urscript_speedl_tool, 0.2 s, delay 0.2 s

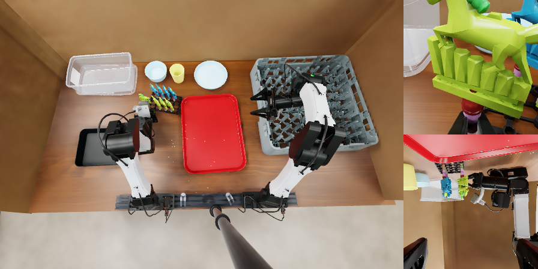R 216 692 349, -89 46 6, -11 -9 -99, 67. L -276 850 430, -11 21 97, 99 0 11, 9. Camera 895, 0 95 31, 100 0 0

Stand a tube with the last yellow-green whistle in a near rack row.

speedl(in_tool([0.000, 0.000, 0.000, 0.00, 0.00, 0.00]), a=5) # right
rq_move(70) # right
speedl(in_tool([0.002, 0.000, 0.000, 0.00, 0.00, 0.00]), a=5) # left
rq_move(243) # left
